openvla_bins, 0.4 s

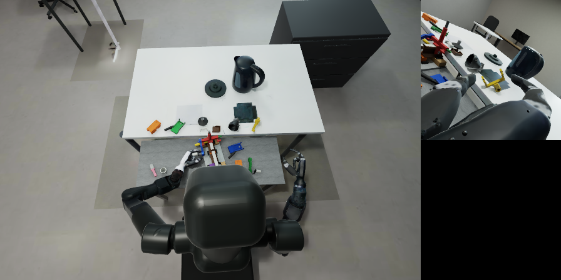R 391 75 982, -67 -66 33, 62 -75 -24, 46, tips -1 94 169, -4 160 182, -10 98 117, -31 99 119, -48 100 120. L -58 93 1170, 97 -9 22, -19 -82 53, 38, tips -7 109 158, -6 171 168, 8 110 110, 33 113 109, 41 114 111. Camera 1092, -2 -40 -92

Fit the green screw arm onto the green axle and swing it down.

128 128 128 128 128 128 144 128 128 128 128 128 128 128 128 128 128 128 128 128 128 128 122 129 128 128 128 128 126 128 128 128 128 128 128 128 128 128 128 128 128 128 128 128
